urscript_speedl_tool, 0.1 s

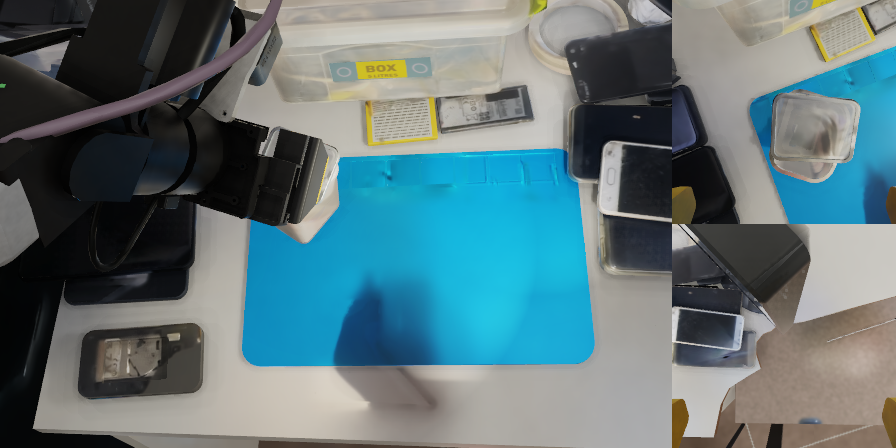R 366 387 261, 1 88 47, 100 1 -4, 94. L -147 546 316, 17 88 45, 93 1 -36, 90. Camera 702, -12 90 42, 99 13 0

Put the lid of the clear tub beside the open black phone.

speedl(in_tool([0.000, 0.000, 0.000, 0.00, 0.00, 0.00]), a=5) # right
rq_move(0) # right
speedl(in_tool([-0.002, 0.017, 0.036, -0.01, 0.05, 0.07]), a=5) # left
rq_move(14) # left
